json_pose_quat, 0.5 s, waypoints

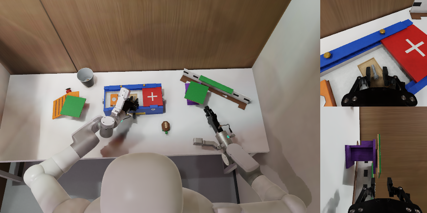R 515 -290 91, 93 37 0, 0 0 100, 24. L 594 79 70, 77 -41 -49, -46 -89 0, 24. Camera 1 -25 1228, 43 -2 -90, -3 -100 1
{"right": {"position": [0.515, -0.290, 0.091], "rotation": [0.397, 0.397, 0.587, 0.583], "gripper": 0.024}, "left": {"position": [0.594, 0.079, 0.070], "rotation": [0.123, 0.837, -0.205, 0.492], "gripper": 0.024}}

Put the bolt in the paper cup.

{"right": {"rotation": [0.398, 0.398, 0.587, 0.582], "gripper": 0.023}, "left": {"position": [0.592, 0.081, 0.064], "rotation": [0.116, 0.842, -0.207, 0.485], "gripper": 0.000}}
